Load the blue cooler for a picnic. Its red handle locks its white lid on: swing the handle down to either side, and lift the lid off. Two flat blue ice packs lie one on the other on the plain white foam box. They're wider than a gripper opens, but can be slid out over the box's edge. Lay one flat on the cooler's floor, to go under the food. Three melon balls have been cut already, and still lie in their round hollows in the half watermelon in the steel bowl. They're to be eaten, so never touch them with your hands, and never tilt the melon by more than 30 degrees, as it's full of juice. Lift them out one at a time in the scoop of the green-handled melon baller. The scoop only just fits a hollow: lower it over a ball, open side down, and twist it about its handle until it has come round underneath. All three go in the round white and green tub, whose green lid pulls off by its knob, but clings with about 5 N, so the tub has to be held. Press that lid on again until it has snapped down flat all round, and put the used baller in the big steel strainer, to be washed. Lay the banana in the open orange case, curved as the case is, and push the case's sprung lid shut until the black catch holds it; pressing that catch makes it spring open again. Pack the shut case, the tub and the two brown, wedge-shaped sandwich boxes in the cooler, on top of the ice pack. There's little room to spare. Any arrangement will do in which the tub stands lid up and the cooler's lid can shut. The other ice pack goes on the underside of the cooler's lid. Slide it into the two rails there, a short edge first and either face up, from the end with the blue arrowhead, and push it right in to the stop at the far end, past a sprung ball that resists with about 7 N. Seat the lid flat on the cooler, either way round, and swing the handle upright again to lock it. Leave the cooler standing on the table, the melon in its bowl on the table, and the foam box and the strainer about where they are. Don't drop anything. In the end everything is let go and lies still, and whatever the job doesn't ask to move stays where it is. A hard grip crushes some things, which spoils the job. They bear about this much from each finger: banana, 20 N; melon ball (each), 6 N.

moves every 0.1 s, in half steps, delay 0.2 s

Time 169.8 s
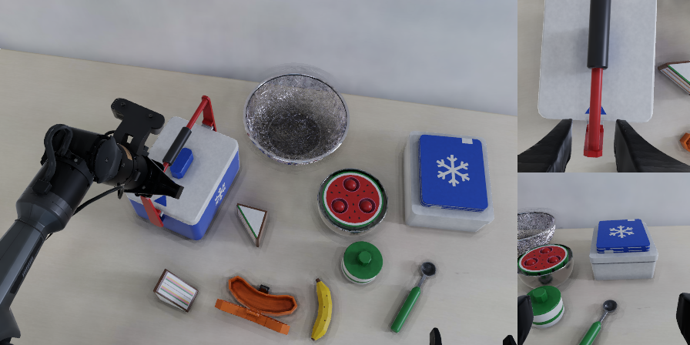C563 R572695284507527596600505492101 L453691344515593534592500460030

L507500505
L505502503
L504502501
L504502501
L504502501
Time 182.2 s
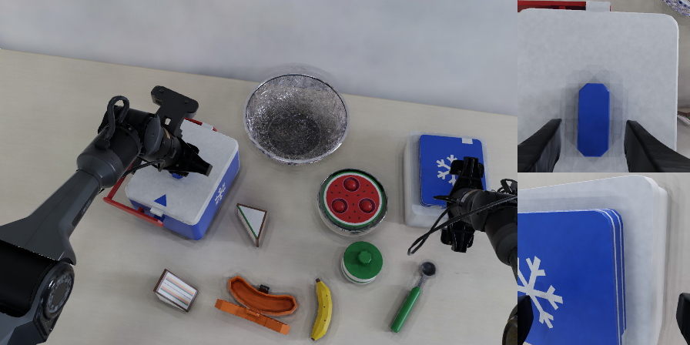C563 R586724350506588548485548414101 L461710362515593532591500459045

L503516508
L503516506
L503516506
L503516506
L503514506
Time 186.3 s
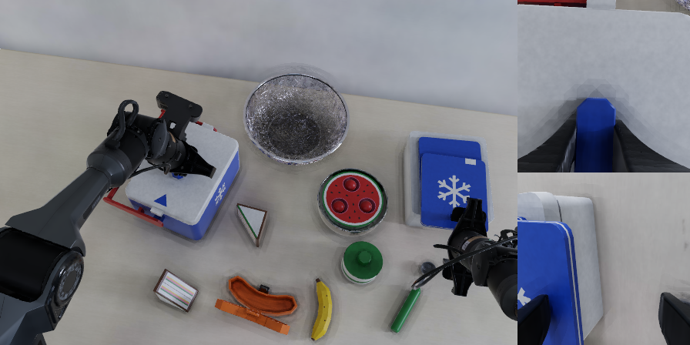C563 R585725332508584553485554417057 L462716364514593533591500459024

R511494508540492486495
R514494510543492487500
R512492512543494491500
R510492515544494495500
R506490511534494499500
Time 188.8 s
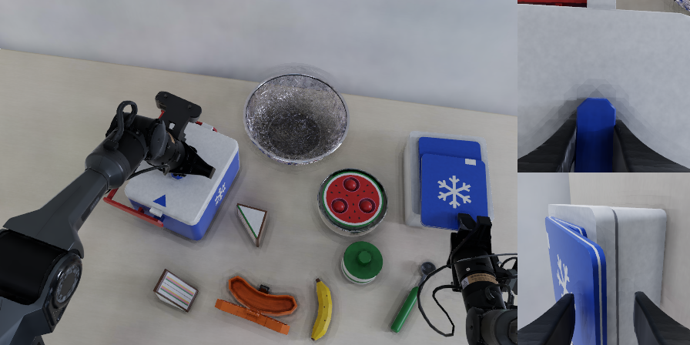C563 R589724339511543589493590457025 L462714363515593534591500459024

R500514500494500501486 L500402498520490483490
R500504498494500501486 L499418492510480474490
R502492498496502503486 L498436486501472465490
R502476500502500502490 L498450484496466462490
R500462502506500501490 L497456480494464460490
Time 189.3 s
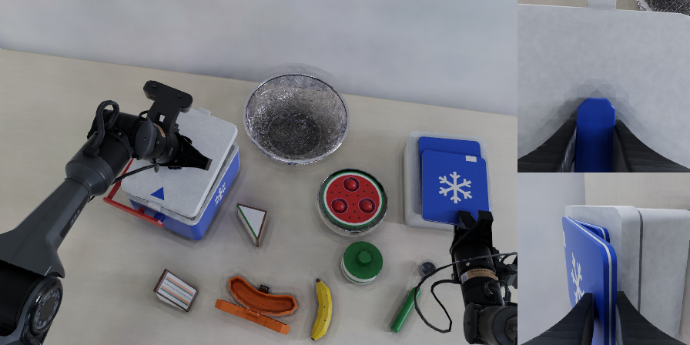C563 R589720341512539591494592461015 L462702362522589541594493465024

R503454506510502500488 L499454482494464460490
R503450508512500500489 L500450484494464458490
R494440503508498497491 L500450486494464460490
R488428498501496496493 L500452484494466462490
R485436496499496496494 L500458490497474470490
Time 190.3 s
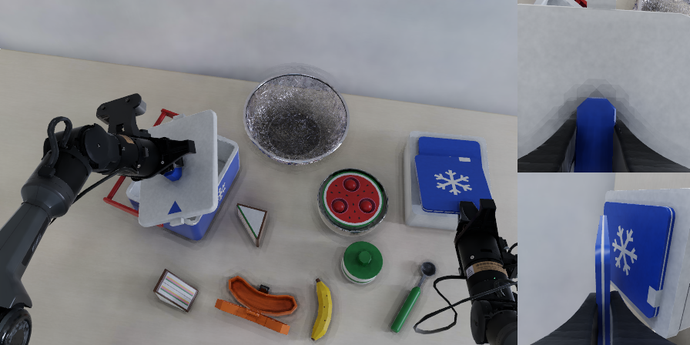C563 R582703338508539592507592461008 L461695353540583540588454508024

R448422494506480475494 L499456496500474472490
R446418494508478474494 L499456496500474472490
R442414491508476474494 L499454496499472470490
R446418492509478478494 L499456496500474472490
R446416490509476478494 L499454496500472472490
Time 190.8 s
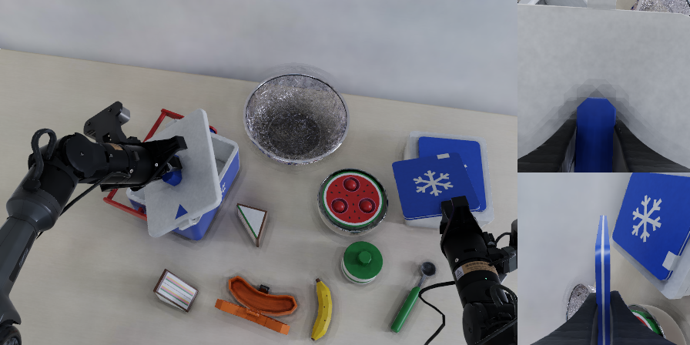C563 R571694334501542591529587459008 L461692350546579542578442524024

R442412489509474478494 L497454494499470470490
R446418490509476482494 L497456496502474471490
R444416488509474480494 L497456496501472469490
R439412487509472478494 L499454496499470470490
R448418488511474480494 L497456496500474472490
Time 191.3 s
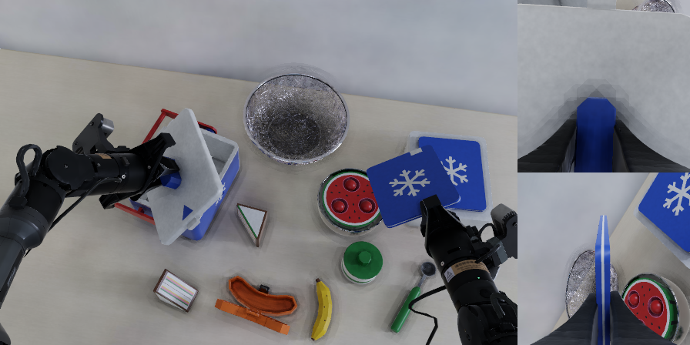C563 R559685331491545589546581464008 L460689347550573545563433539024

R445416486511472480494 L497456496499472470490
R441414485511470478494 L497456494499472468490
R450422487509474482494 L497458496500474472490
R447418486510472484494 L497456494500472472490
R443414482510468484494 L497454492497470468490
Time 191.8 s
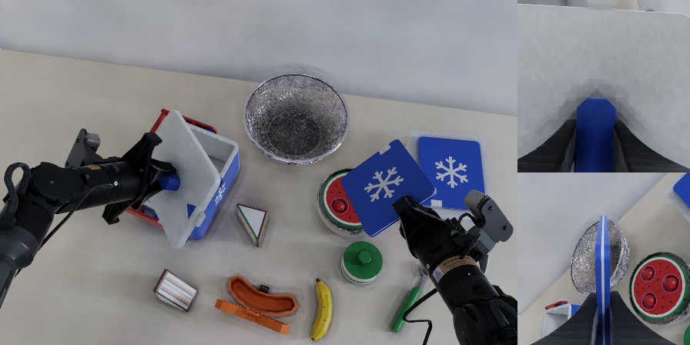C563 R547675327480549585565572474008 L460686344554568550543427553024

R453422485510474486494 L497456496500474474490
R449418484512472486494 L497456494499474470490
R444416480512468484494 L497454492499470468490
R457426484512474488494 L497458494500476472490
R453426485512472488494 L499456492497474470490
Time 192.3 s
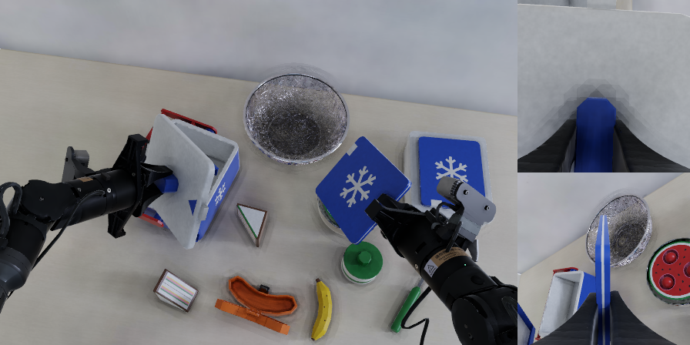C563 R537667323468553579577563489008 L459683341555562556522425562024

R447424482510468486494 L498454490497470468490
R458434488511474490494 L499458494500476474490
R455434487510472488494 L497458494500474472490
R449432484510466486494 L498456490497474468490
R438424479510460484494 L501460492498478474490
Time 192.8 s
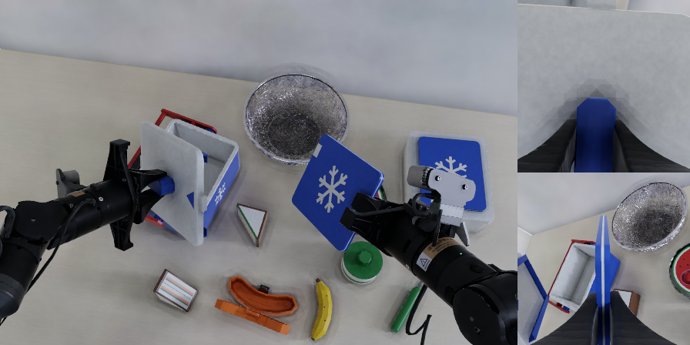C563 R527658320458556572583555506008 L458680339554557562500427568024

R436420475512456484494 L502464498503486481490
R438422475512456486494 L503468504506494489490
R438424475514456486494 L501470506507496493490
R440430479514458488494 L501470506507498495490
R447438482515464492494 L501470506507498495490
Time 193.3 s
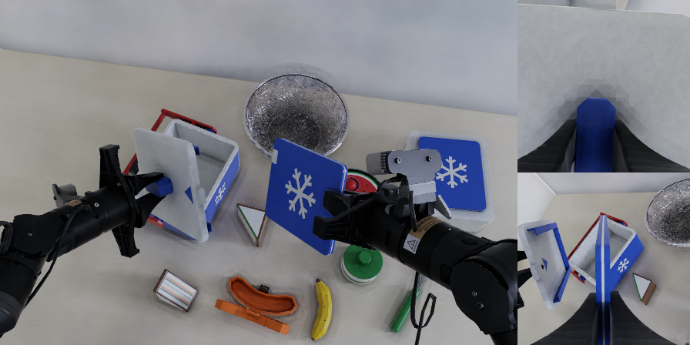C563 R515647315445561558584543534008 L458679337554554565487430570024

R457446484513470494494 L501474506507498495490
R474458490512482498494 L501476506506498497490
R477470497510490502494 L501484504
R476478504509496505494 L498490502
R475480506507498505494
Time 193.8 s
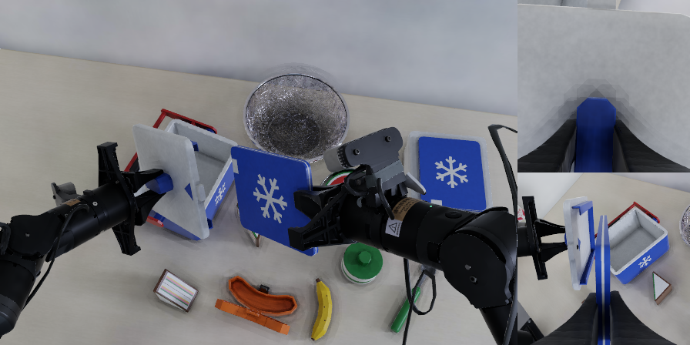C563 R507642312439563549578536551008 L458676338554552566485429568024

R477476510509500507494
R483472511511502506494
R484470513511502506494
R484470513509502507494
R486470512509502509494
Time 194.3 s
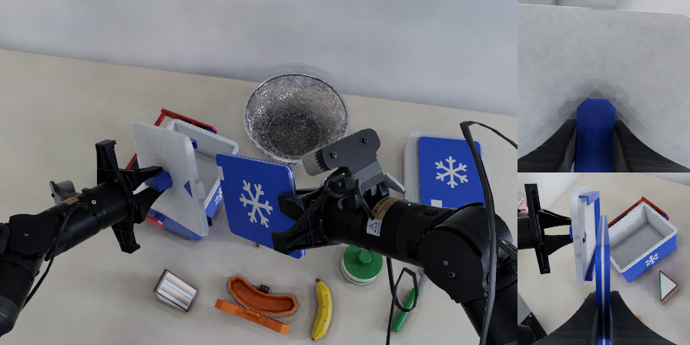C563 R502645312438564546576535554008 L458675338554551567484428568024

R491470509509504509494
R495468509509504509494
R497468507509504509494
R499468506509504507494
R499468506509504507494
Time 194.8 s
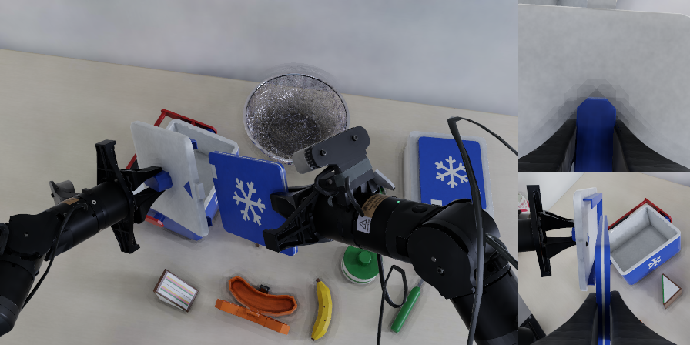C563 R500645313438564546576535555008 L458675338554551567485428568024

R499468506509504507494
R501472504507502507494
R500480502505502505494
R502488500
R502492498
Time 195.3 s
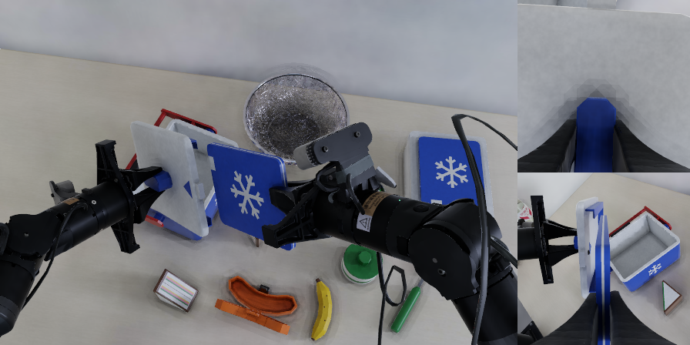C563 R500643314437561548576535554008 L458675338554551567485428568024

R502494498
R502494498
R502496498
hold
hold
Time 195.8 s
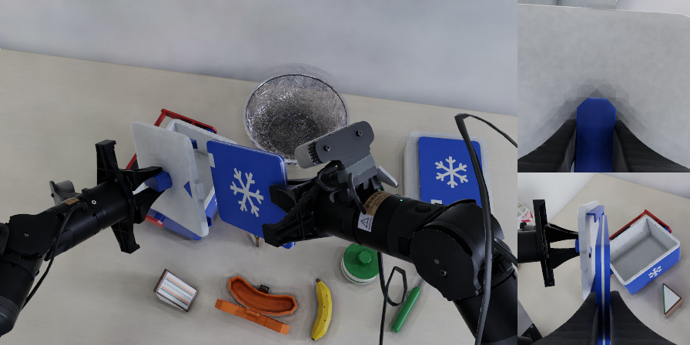C563 R500642314437560549576535555008 L458675338554551567485428568024

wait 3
R491504495
R485508492
R482506491
R482504491
R485504492
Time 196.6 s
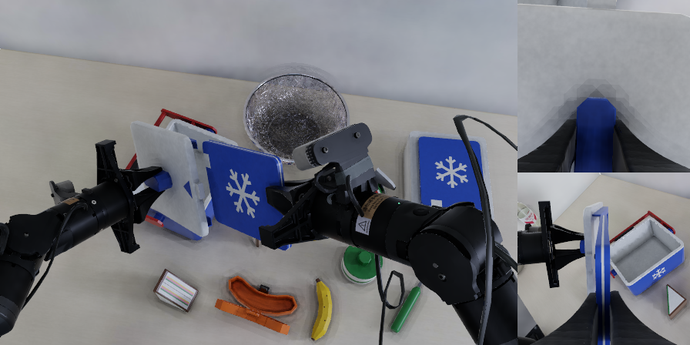C563 R498641313436559549575536555008 L458675338554551567485428568024

R485502492
R487498496
R487498496
R486502500
R486506502
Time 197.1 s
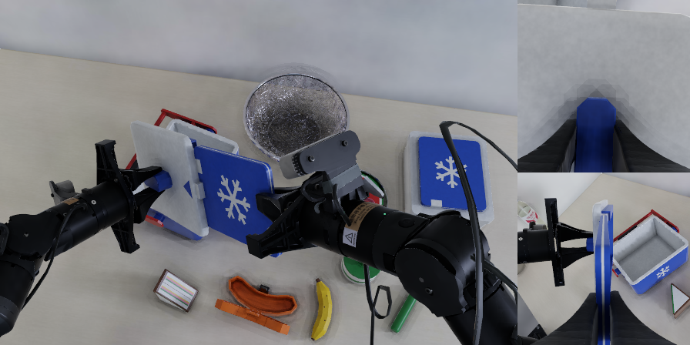C563 R496641311437560550576535554008 L458675338554551567484428568024

R483510507
R481514509
R480518515
R481522521
R480528525
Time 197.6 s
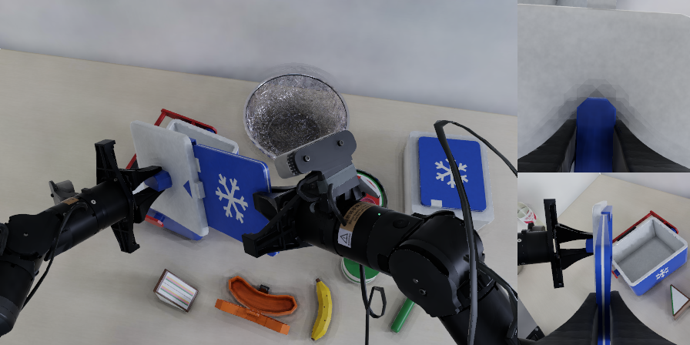C563 R495641312437560550577535554008 L458675338554551567484428568024

R480534529
R470540531
R463546534 L504502497
R456554541497502496494 L509502495
R450562544 L515500490500508498490
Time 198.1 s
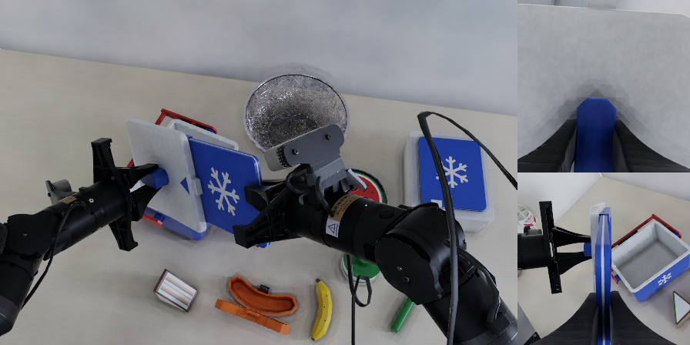C563 R492644316437559550576534555008 L455675340551551570482427566024

R457556537 L520498487499510496490
R455558537493504497494 L529492479499514496490
R459552535496504499493 L529492479499514496490
R464540530 L513494492500506498490
R475526524 L500496500
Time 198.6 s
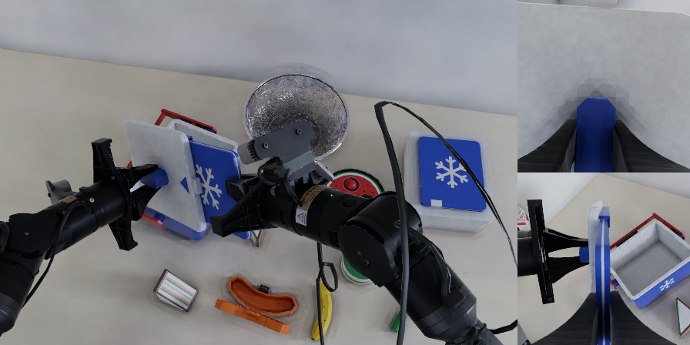C563 R485652321438561550577535553008 L457676338553552567484428568024

R477522522502502498494 L498496502
R477522522 L498496502
R477524522
R477522520
R480520517
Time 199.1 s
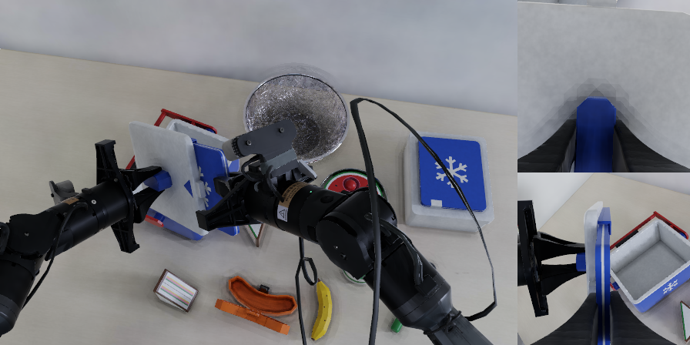C563 R482654323439561550578534553008 L458676338554551567484428568024

R480520517502502498494
R480522517
R484518515
R488516512
R491514509
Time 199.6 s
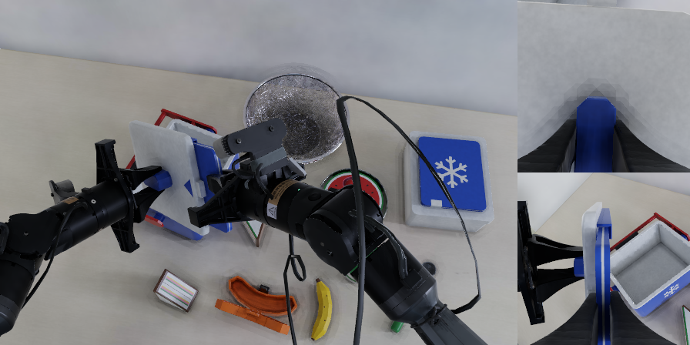C563 R479657325439561551578534553008 L458675338554551567484428568024

R491512509
R491512509
R491512509
R493510507
R497508505
R498504502
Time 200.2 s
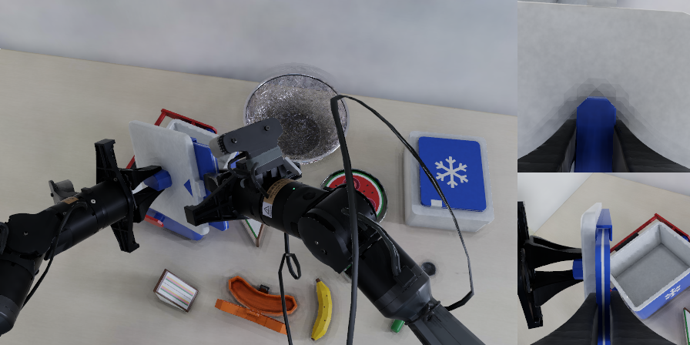C563 R478658326439561551578533553008 L458675338554551567484428568024

hold
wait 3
R502504498500500498528
R502506498500500498528
R513498492500502498519
R524494484 L496500503
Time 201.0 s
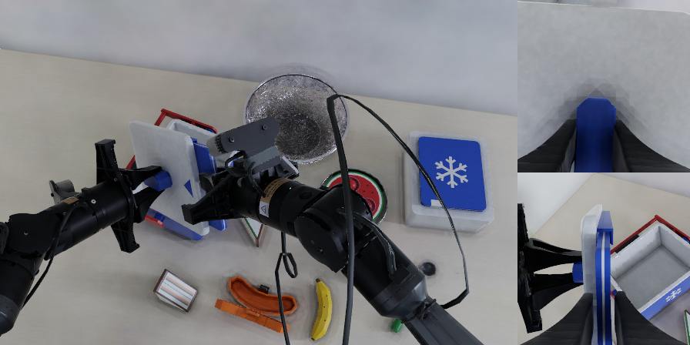C563 R478657327439560552578534553033 L458675337555551566485428568024

R531488477497500494500 L495500505
R536484470495500495500 L495500505
R521496464493500493500 L495500505
R502504461493500493500 L495500505
R495512464491500493500 L496500503
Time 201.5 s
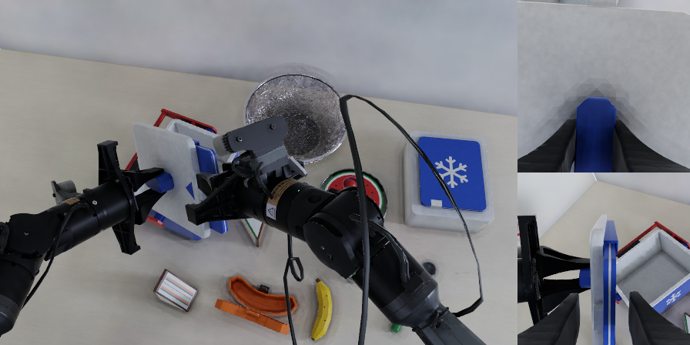C563 R480652325439558553578534553034 L458675337555551566485428568024

R493512465493500493500
R499512478493500493500
R502514488495500493500
R502518498495500493500
R498526502495500493500
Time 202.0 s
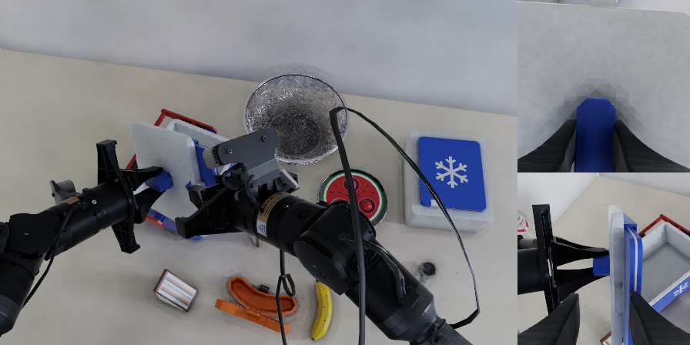C563 R477652321439559553578535551034 L458675338554551566485428568024

R497530505495500493500
R500526502497498492500
R498524502497498492500
R497528505497498492500
R495530505495498493500
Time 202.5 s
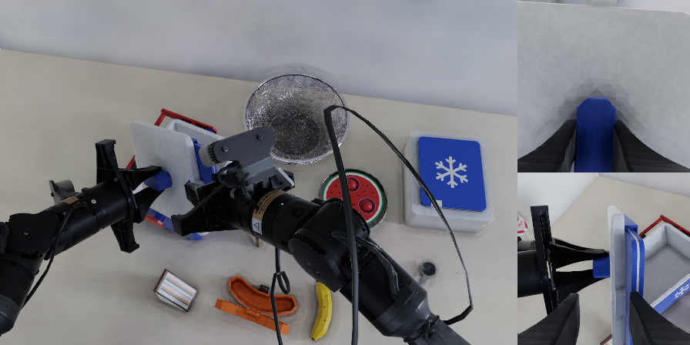C563 R476653322439560553579535551034 L457675338554551567485428568024

R495532507495498493500 L504500497
R496530503495500493500 L505500495
R500528500497500492500 L505500495
R502526500495500493500 L505498495
R504526499495498493500 L505498495
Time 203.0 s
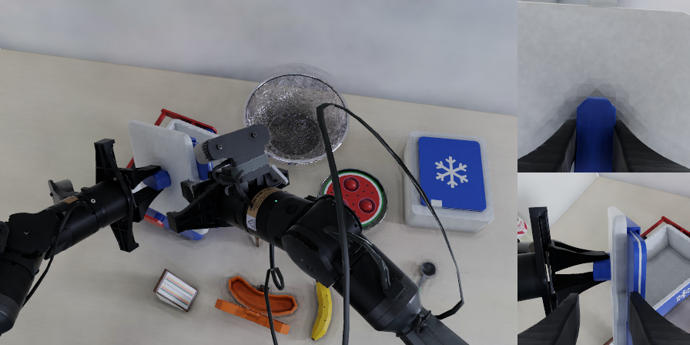C563 R474654323439559553579535551034 L457676338553551567484428568024

R504526497495498493500 L504498497
R504526497495498493500
R504524497495498493500
R504524497495500493500
R504520497495500495500
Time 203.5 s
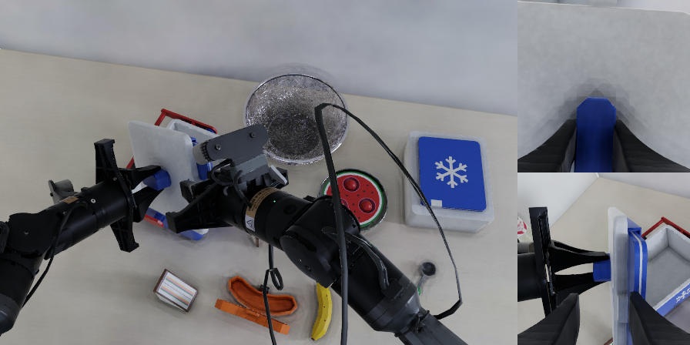C563 R474655323440560553579534552034 L457676338553552567484428568024

R504516497
R504510497
R502506498
hold
hold
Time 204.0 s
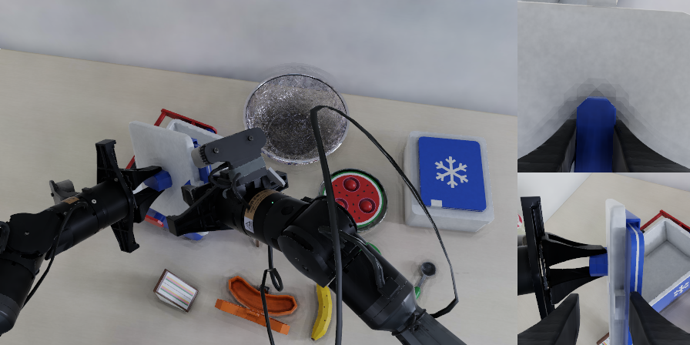C563 R474657323441562551579533551034 L458676338554552567485428568024

hold
R497508505
R491516507
R484524513500500502500
R477526520
R473524524
R473520522
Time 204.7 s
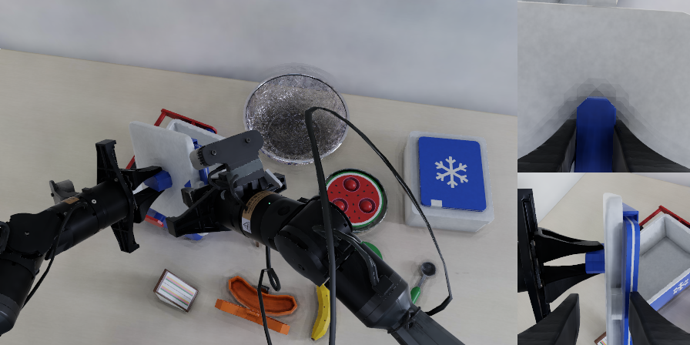C563 R473661324441563551580533551034 L458676338554552567485428568024

R475512522505500505500
R482498517505500505500
R484494515505500505500
R484492515505500505500
R484492515505500505500
